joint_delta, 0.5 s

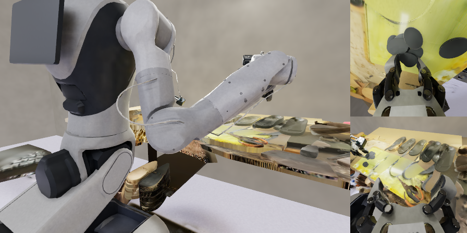R joints -106 -69 149 -117 -13 -47 76, 352 -444 193, 88 37 -30, 37 -93 -5, 126. L joints 3 -74 27 -78 12 -9 -43, 495 35 23, 25 -21 -95, -94 -27 -19, 41. Camera -410 -588 235, 83 54 -17, 54 -84 -1

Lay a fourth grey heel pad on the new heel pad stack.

L468511467448421590421487
